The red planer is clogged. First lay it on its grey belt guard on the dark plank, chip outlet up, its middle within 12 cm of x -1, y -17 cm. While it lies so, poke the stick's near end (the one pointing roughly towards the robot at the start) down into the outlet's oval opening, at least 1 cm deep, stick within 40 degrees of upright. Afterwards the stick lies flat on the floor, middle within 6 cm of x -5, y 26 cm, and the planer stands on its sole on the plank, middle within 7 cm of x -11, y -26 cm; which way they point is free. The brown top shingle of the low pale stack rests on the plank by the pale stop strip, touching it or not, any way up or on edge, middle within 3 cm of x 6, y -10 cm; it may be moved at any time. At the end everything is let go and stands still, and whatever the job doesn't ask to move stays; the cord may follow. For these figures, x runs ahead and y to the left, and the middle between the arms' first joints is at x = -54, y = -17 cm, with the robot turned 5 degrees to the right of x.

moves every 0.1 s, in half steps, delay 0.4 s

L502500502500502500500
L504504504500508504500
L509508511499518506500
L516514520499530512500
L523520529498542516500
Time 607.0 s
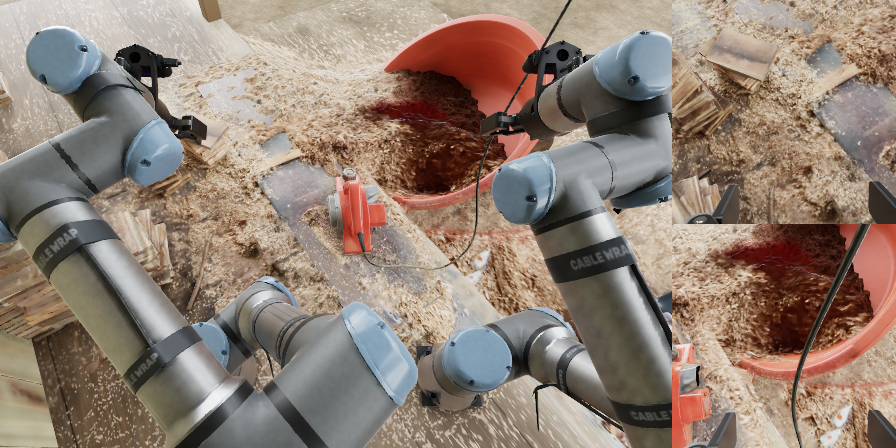C558 R587628386500586552600500500088 L423633384500588547600501498088

L532526538498554522500
L543532545497566526500
L553540552497578530500
L564546557496588534500
L576552561498598538500
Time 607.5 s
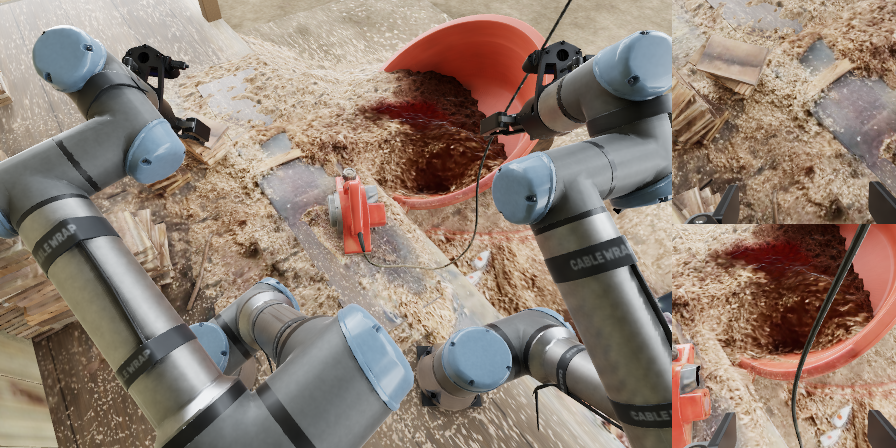C558 R587628386500586552600500500088 L425635387502589546598507481088

L587558564500606540500
L600564563501614542500
L610568562501620542500
L622574562503624545500
L633578557503626545500
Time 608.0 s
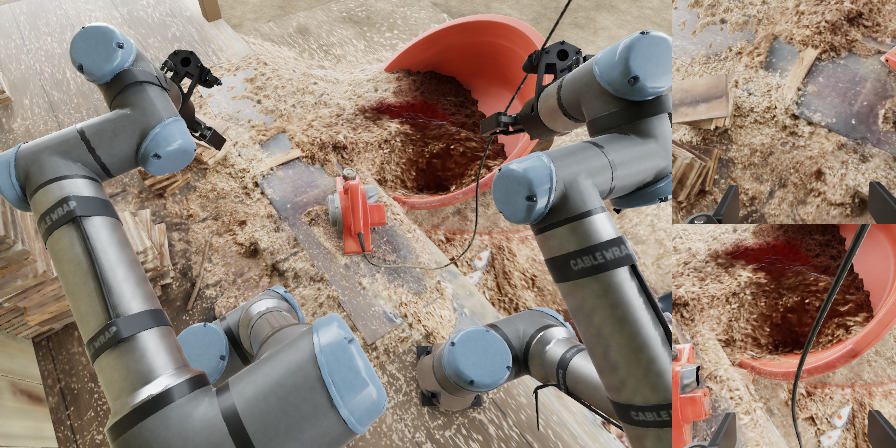C558 R587628386500586552600500500088 L435642396507590542576523439088

L643582552505630545500
L650584545507630545500
L657586536509630543500
L660586526509630543500
L663586516511628542500
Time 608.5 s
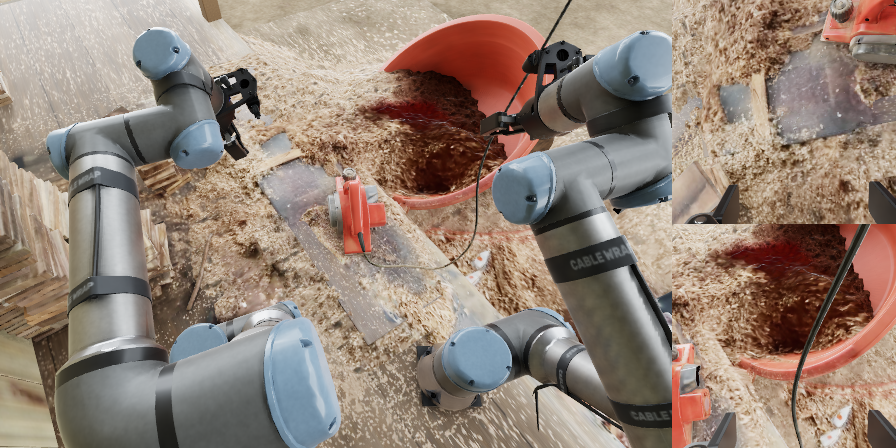C558 R587628386500586552600500500088 L453653405512592537517535408088

L662586508512624540500
L659584500512620538500
L654582491512614536500
L644578486511606531500
L635572481511598529500
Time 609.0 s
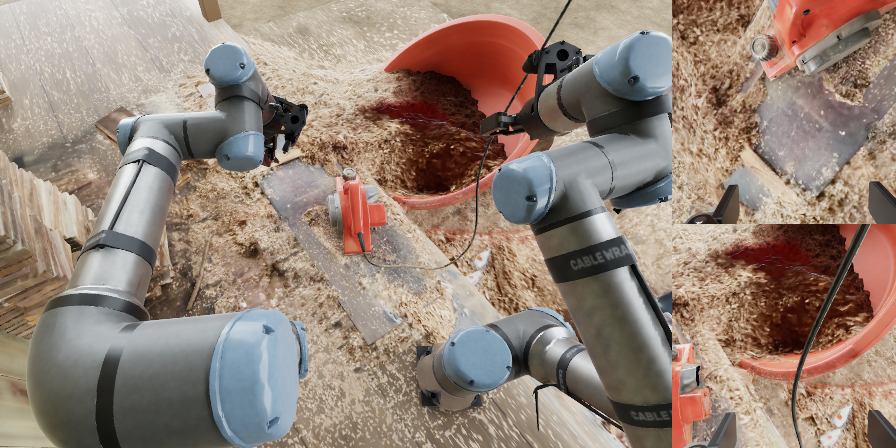C558 R587628386500586552600500500088 L477666409515593533449536422088

L621566477509588525500
L607558476510576523500
L591550476508564519500
L573540480506552515500
L552528484505538511500
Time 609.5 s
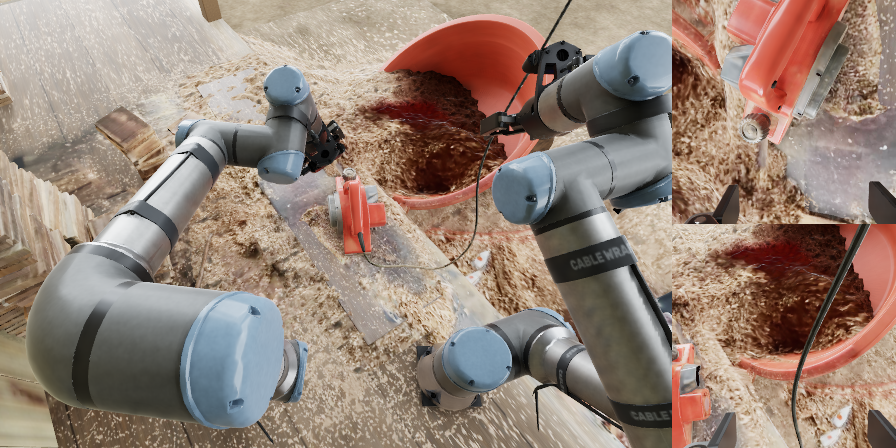C558 R587628386500586552600500500088 L497676407517594529413528459088

L531518489503524506500
L519510494502514504500
L508506497502506502500
L504504498
hold
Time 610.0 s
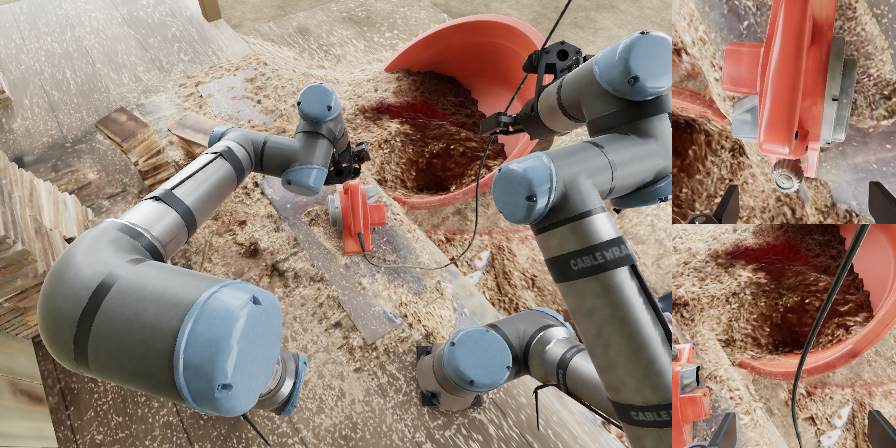C558 R587628386500586552600500500088 L508683404517594528403522486088

hold
hold
hold
hold
hold
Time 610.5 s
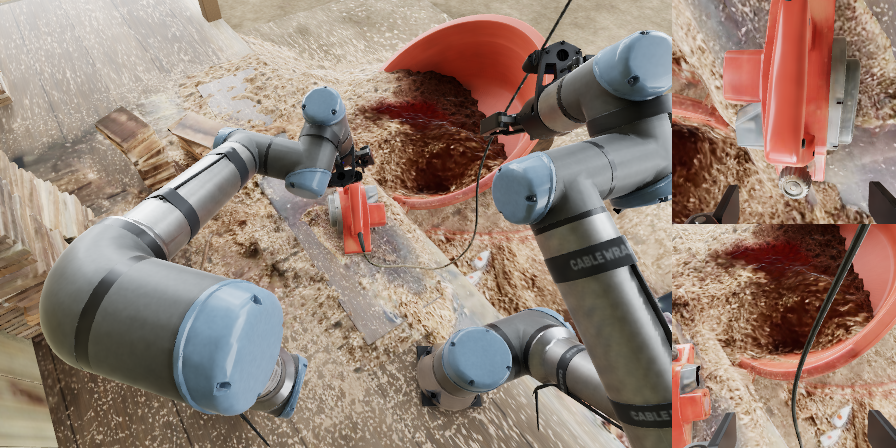C558 R587628386500586552600500500088 L509683404517594528403521489088

L504510502498500500481
L510520503498498500481
L513532506500498500481
L517538506
L517542506500496500489
L517544506
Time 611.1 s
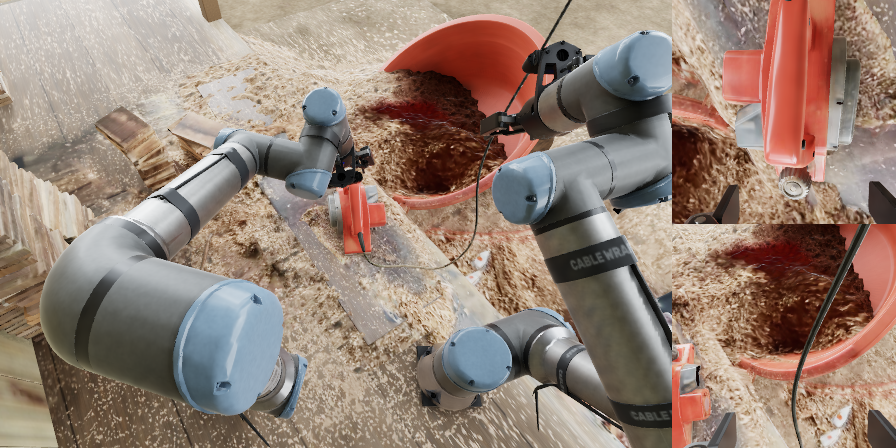C558 R587628386500586552600500500088 L510684404517595528403521489084

L517540506
L515542508
L513542509
L511544511
L509546513
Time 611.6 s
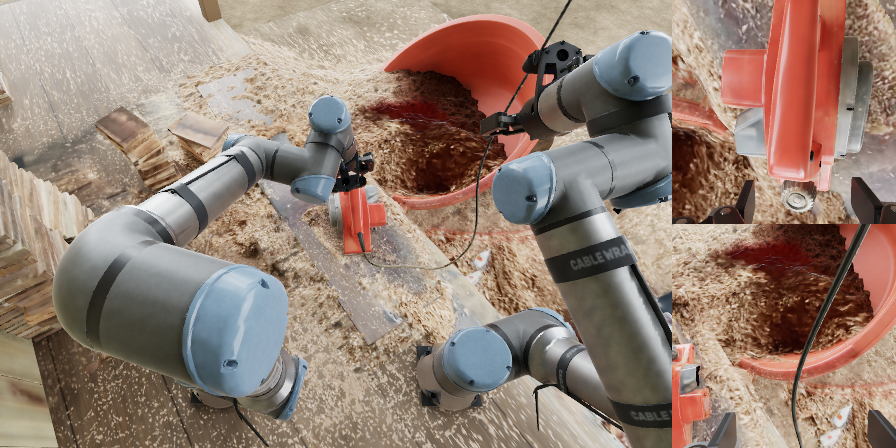C558 R587628386500586552600500500088 L512690405517595528403521488069

L509546513
L508546515
L508546515
L509544513
L509544513500500500482
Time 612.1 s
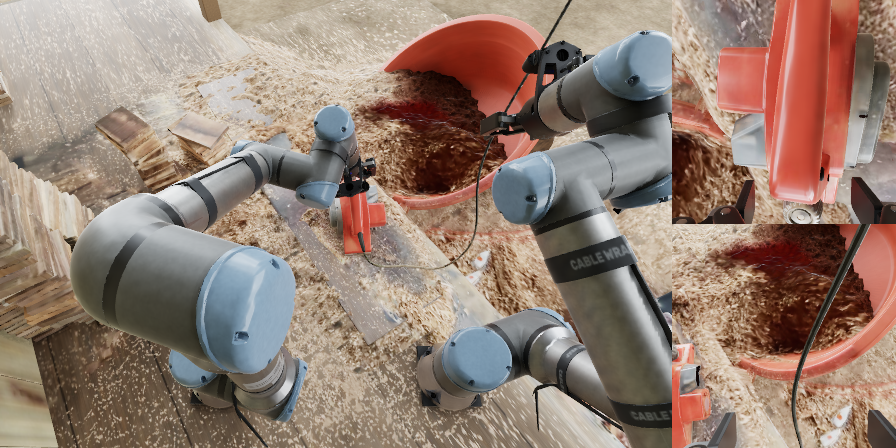C558 R587628386500586552600500500088 L514696407517595528403521487069

L509544513500500500482
L507534509500500500482
L507522507
L509512505500502500490
L512506503
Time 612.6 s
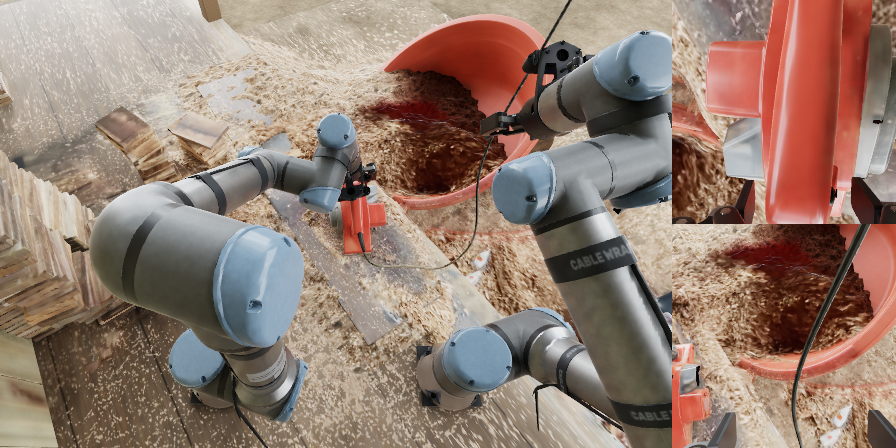C558 R587628386500586552600500500088 L515704409516595528403521487065

L514504502500504500500
L516502502500506500500
L516502502500506500500
L518500500500508500500
L520500500500508502500
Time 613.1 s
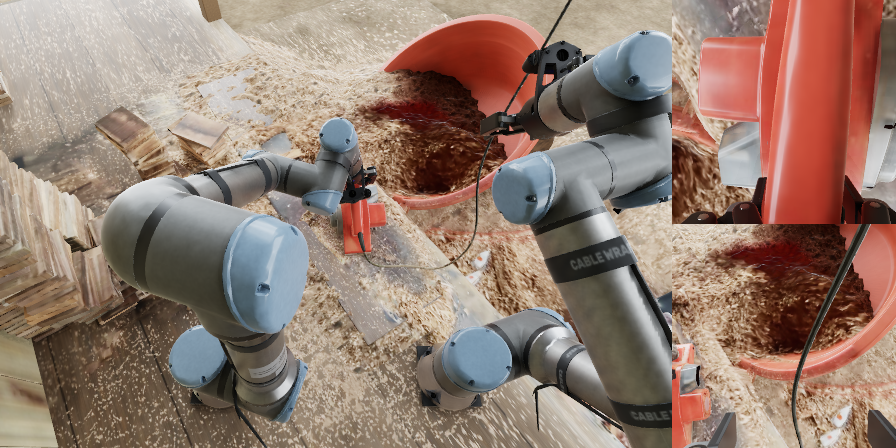C558 R587628386500586552600500500088 L516706410516595528403520488052

L522500500500510502500
L524500501500512502500
L528500501500514502500
L500500500500500500500
hold
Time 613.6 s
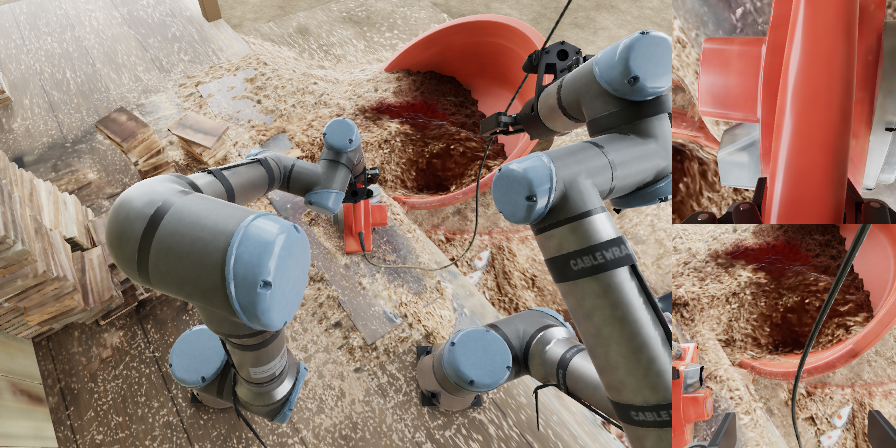C558 R587628386500586552600500500088 L518706410517595528402520491052

L496500500
L496500500
L496500500
hold
hold
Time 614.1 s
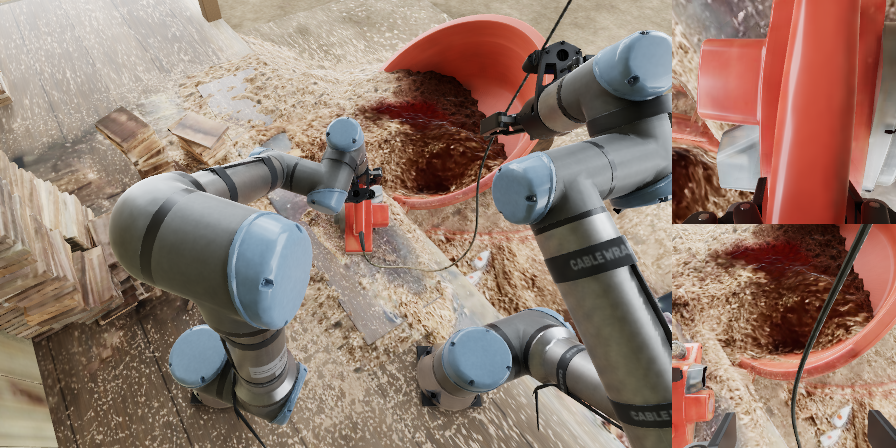C558 R587628385500586552600500500088 L519706410517595527402519493051

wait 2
L502496504498504500500
L503492508498508498500
L507492509498510498500
L511492509500510500500
L513494508500508500500
L515496506500508500500
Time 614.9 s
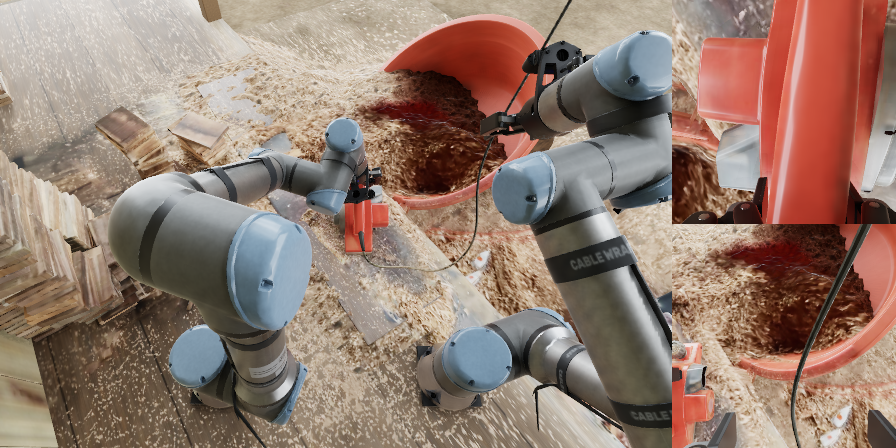C558 R587628385500586552600500500088 L519706410517595527402520492051

L518496504500508500500
L518496502500508500500
L520498502500508500500
L522498502500508500500
L524498501500510502500
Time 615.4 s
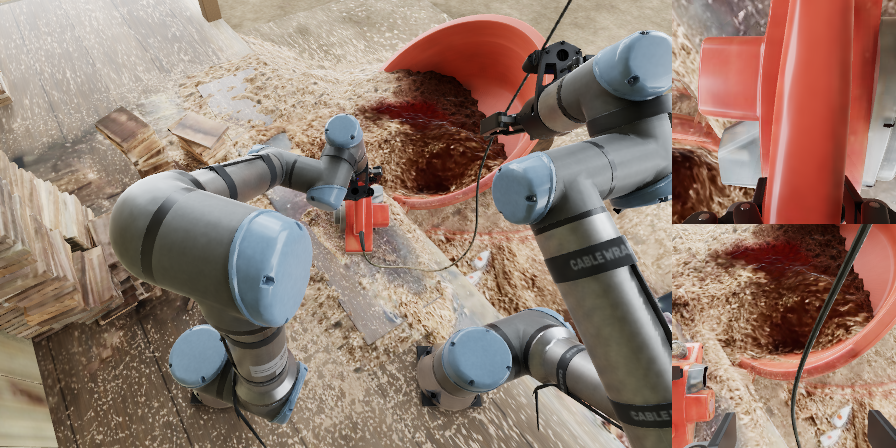C558 R587628385500586552600500500088 L520706411518595526402520497051

L528498501500510502500
L528498501500512502500
L530498501500512502500
L530498501500512502500
L530498501500514502500
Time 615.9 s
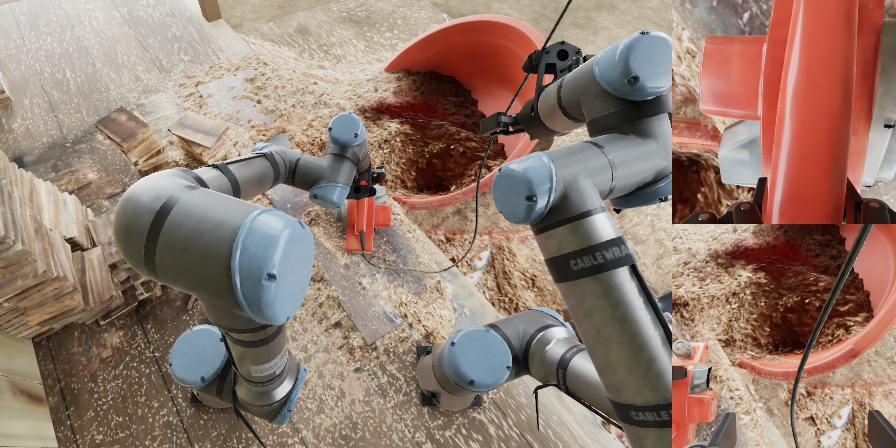C558 R587628385500586552600500500088 L523705411519595525402519500051

L532498502500514502500
L532498504500514502500
L532498504500514500500
L532498502500512500500
L522498502500514498500
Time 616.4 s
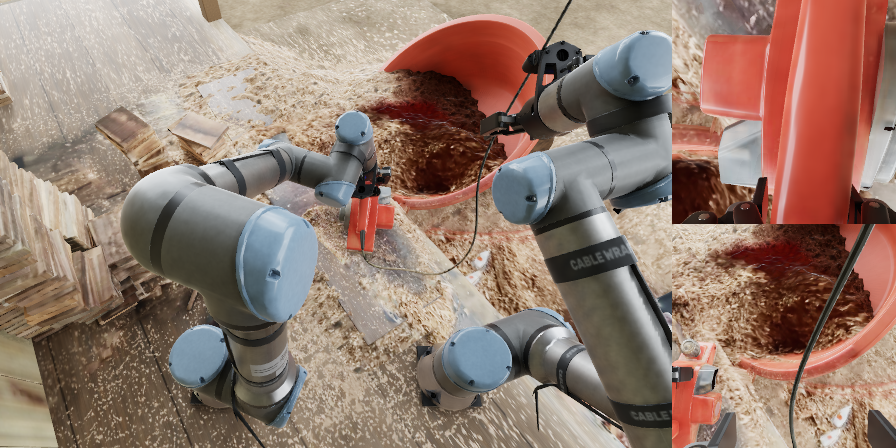C558 R587628385500586552600500500088 L527705411519595524402518507051

L516498502500518496500
L508498501501518494500
L504498502499516494500
L494496503498512486500
L484494502496508479500
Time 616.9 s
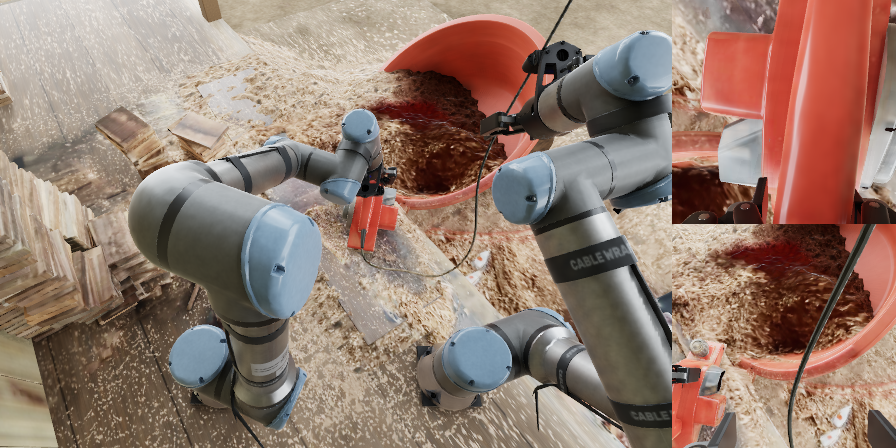C558 R587628385500586552600500500088 L530705411521595523403518514051

L473490503495504471500
L467488506494502463500
L467488504494502463500
L469488505494500465500
L473490503493500469500
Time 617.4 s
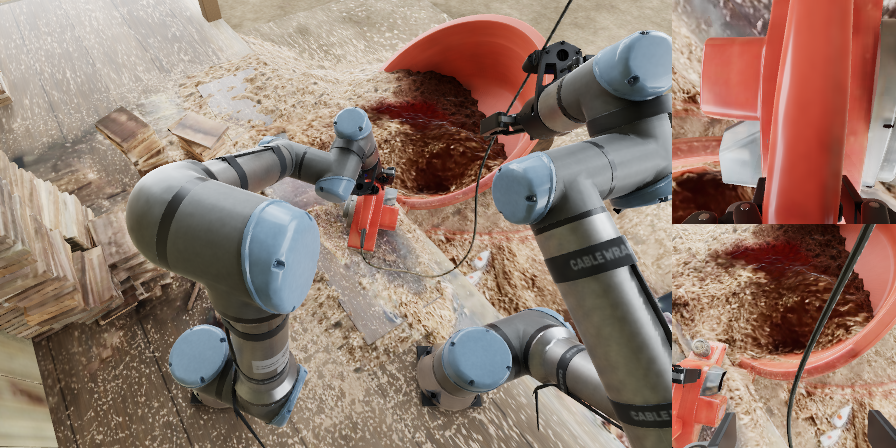C558 R587628385500586552600500500088 L529705412530593520405526519051

L475490503495500475500
L477490504496500479500
L479492504496500481500
L477492504496500481500
L475490503496500481500
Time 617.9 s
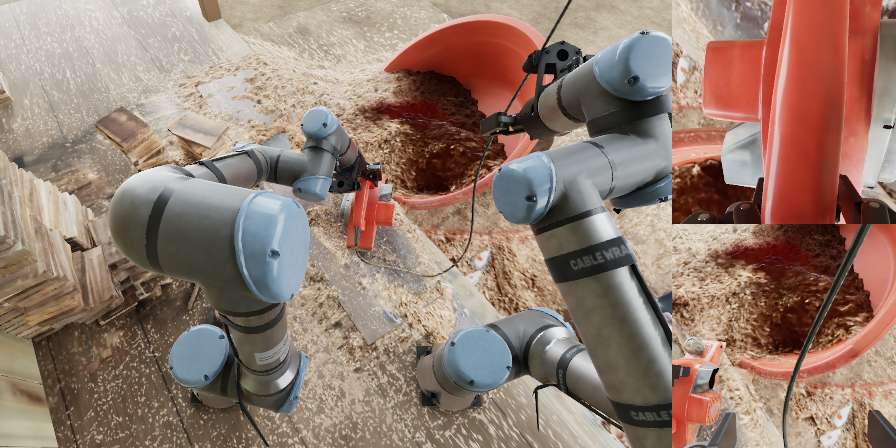C558 R587628385500586552600500500088 L525703412546587517411543518052

L469488505497500475500
L463486504499500472500
L469488505499500476500
L465486504501502472500
L463486506501502472500
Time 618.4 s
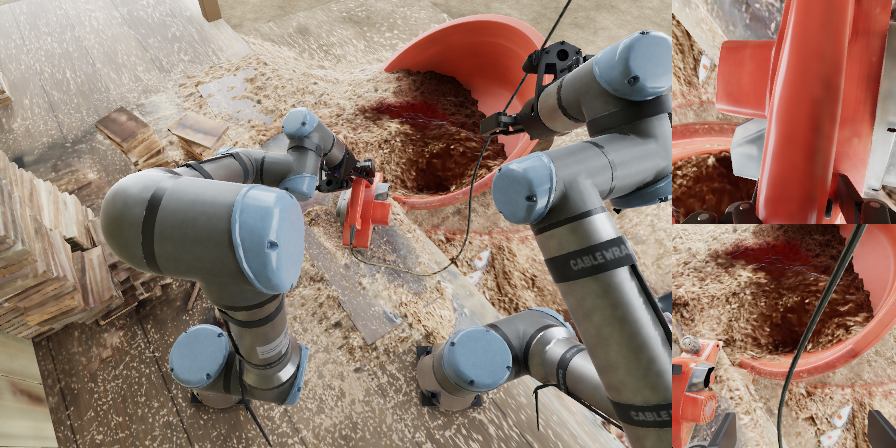C558 R587628385500586552600500500088 L522702413553583515416551517052

L461486506501502470500
L459486506502502468500
L457486505500502466500
L459488506502504468500
L457490505502504468500
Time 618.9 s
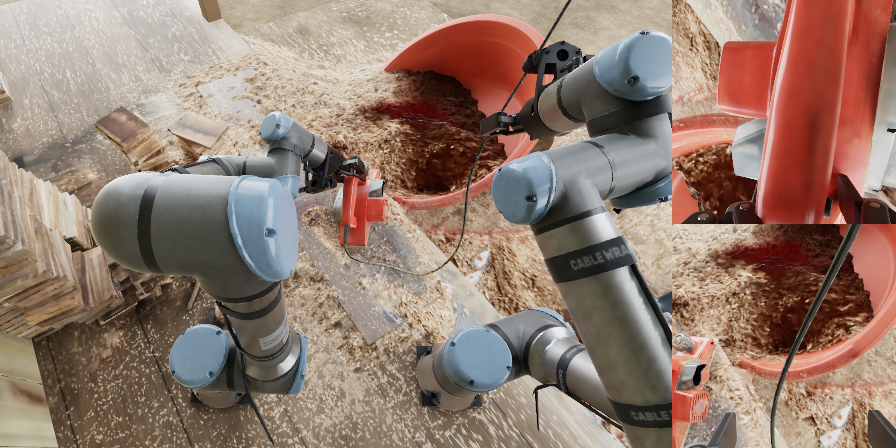C558 R587628385500586552600500500088 L517700413565574515424563517052

L455492505502504468500
L455494505501504470500
L453496503501502476500
L451498503502500482500
L452498501503500488500
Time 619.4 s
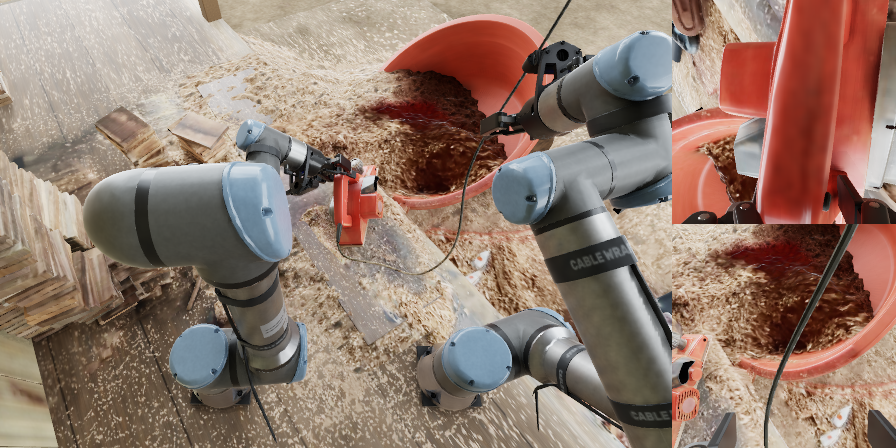C558 R587628385500586552600500500088 L511698414577562514436575519051

L456500499503500492500
L456502497504498498500
L456504497504498502500
L454504497505496507500
L452506497505496509500
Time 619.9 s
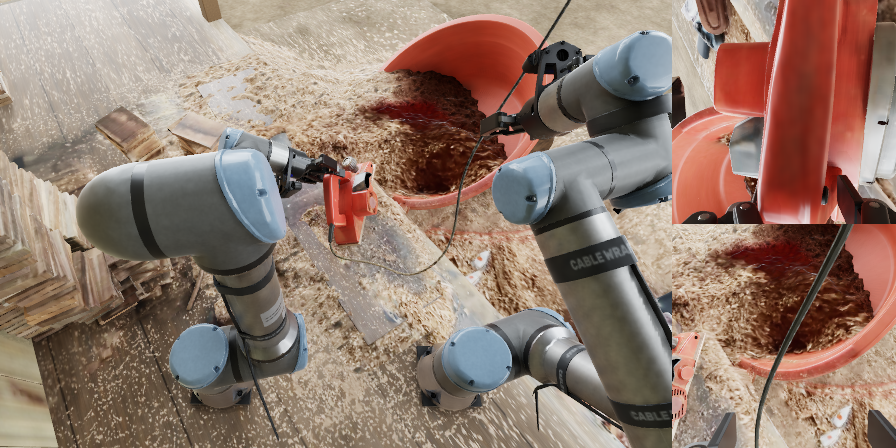C558 R587628385500586552600500500088 L504698414583554513445581520051

L452510497505494511500
L452512495503494512500
L452514495502494514500
L460512496501494512500
L460514496499494512500
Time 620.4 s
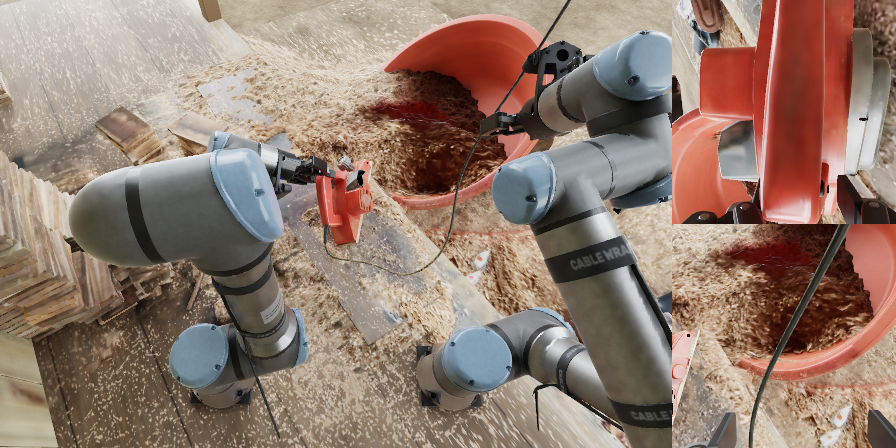C558 R587628385500586552600500500088 L497699413582555516443579521051

L458516495497494510500
L458518497495494508500
L456520499493494507500
L456520501493496505500
L461518504494498503500
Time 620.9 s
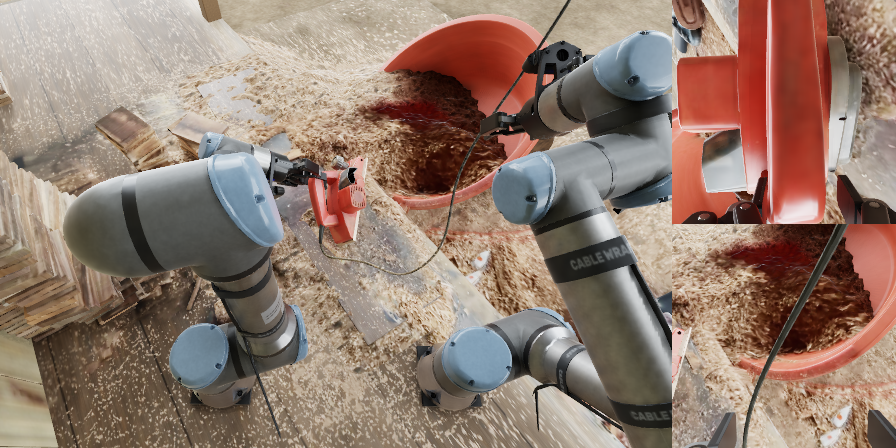C558 R587628385500586552600500500088 L491700413578560519437575519051

L463520506494498501500
L463524510492498501500
L467524508492498501500
L469528509492496501500
L469530509492496501500
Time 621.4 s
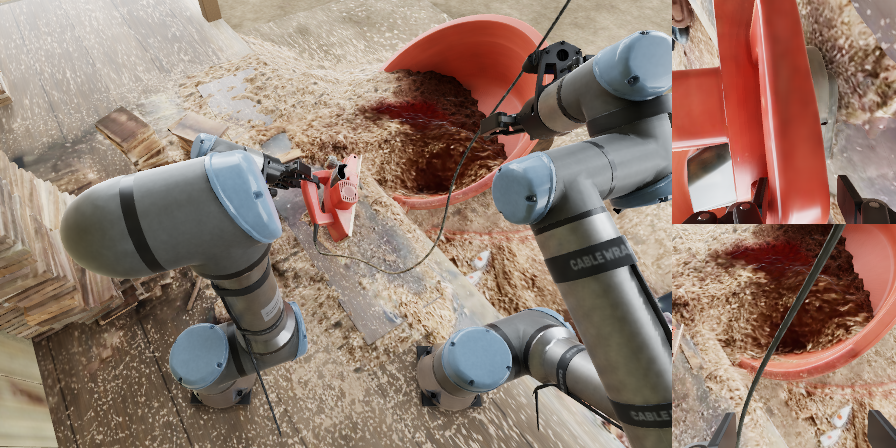C558 R587628385500586552600500500088 L485704412576563519435574515051

L471532509494496501500
L471534509494496501500
L473536509494496501500
L477532508494496501500
L483524506496498502520
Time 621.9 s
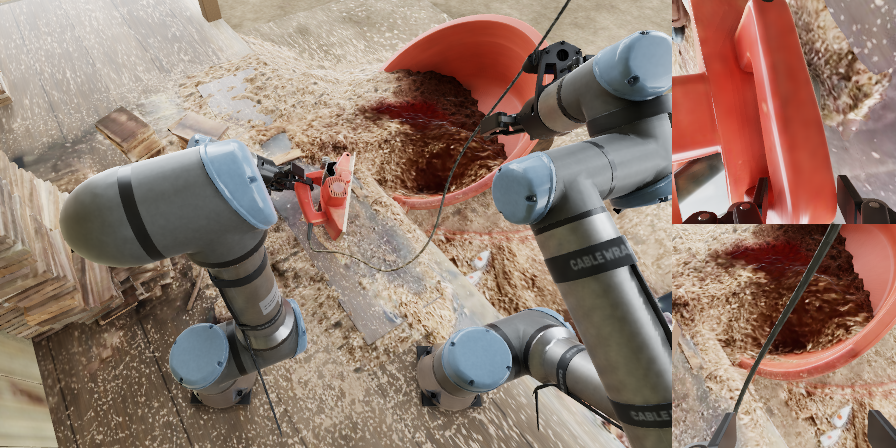C558 R587628385500586552600500500088 L480708413575564517434574511051

L489516505498498502520
L486500502500500500520
L480486502500500500520
L474474499500500500511
L470466497
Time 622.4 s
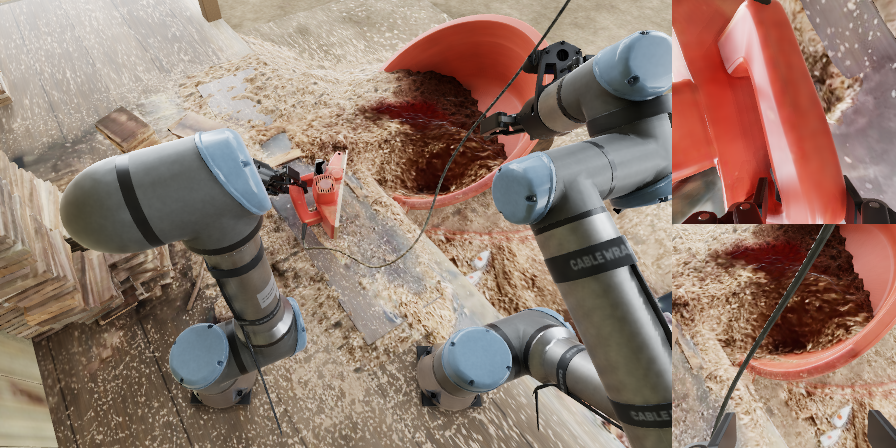C558 R587628385500586552600500500088 L477713414574565516433574507055

L470464497
L470462497
L468462496
L468460496
L466460496
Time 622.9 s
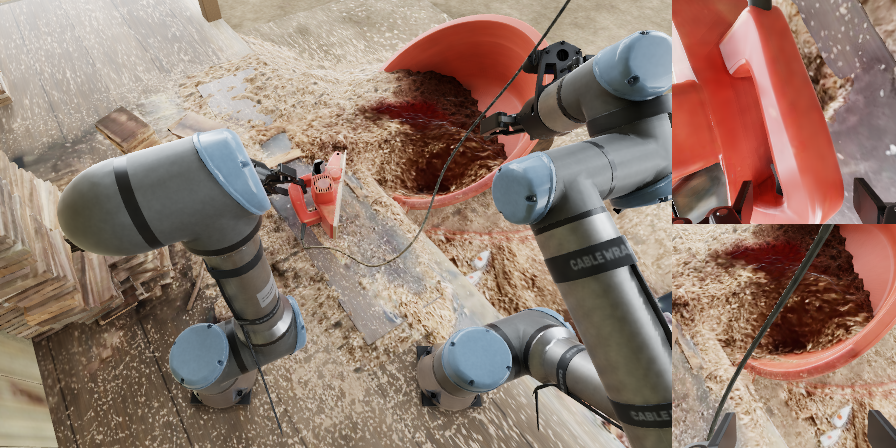C558 R587628385500586552600500500088 L473710413574565516433574506071

L468462496
L476470497
L484480498
L490486501
L494492501
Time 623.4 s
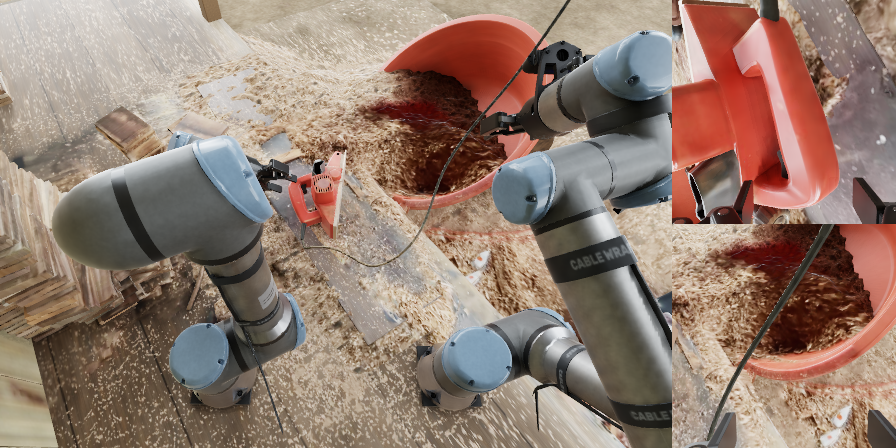C558 R587628385500586552600500500088 L469705412574565516433574506071

L496494502
L498496502
L498496502
hold
hold
